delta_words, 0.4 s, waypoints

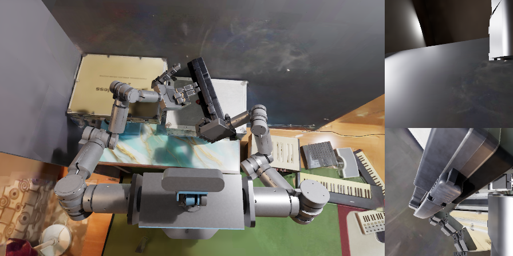R 132 1045 429, 1 36 93, 100 -4 0, 74, tips -108 -8 162, -151 -118 145, -119 -130 149, -51 -80 43, -35 -101 41. L -21 880 571, 73 -59 34, 68 66 -31, 163, tips -105 7 160, -201 184 115, -178 207 114, -47 84 41, -28 104 41. Camera 1482, 1 94 34, 100 -1 0

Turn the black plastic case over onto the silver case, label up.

R left 14 up 2 away 4 tipnear 1 cw 8 tipleft 6 close 14t501499500i500500500m500500500r500500500l500500499 L right 12 up 6 away 14 tipaway 2 cw 3 close 1t500500500i500500500m500500500r500500499l500500498
